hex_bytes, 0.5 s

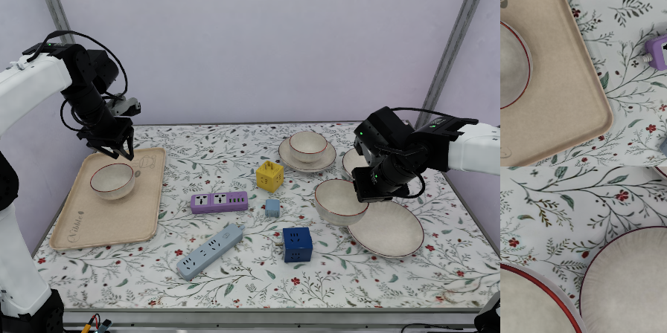R 239 512 472, -11 90 41, 99 6 13, 5. L -307 450 556, 13 98 13, 96 -9 -27, 39. Camera 654, -2 66 75, 100 2 0

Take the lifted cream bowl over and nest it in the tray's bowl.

7F847A85F7F28097F1FFF7CDB4383B7B47EA9AD935
